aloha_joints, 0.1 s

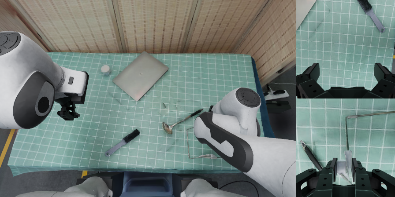R joints -7 -18 -1 -170 0 152 41, 316 -292 123, -1 0 -100, -100 6 1, 22. L joints 0 -42 0 -152 0 113 46, 335 248 332, 3 0 -100, -100 1 -3, 85. Camera 139 -15 874, 37 2 -93, 2 -100 -1
[-0.002, -0.727, -0.007, -2.661, -0.004, 1.965, 0.795, 1.00, -0.116, -0.320, -0.019, -2.971, -0.008, 2.645, 0.722, 0.26]

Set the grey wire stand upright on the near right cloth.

[-0.002, -0.727, -0.007, -2.661, -0.004, 1.965, 0.795, 1.00, -0.115, -0.250, -0.020, -2.975, -0.008, 2.720, 0.722, 0.00]
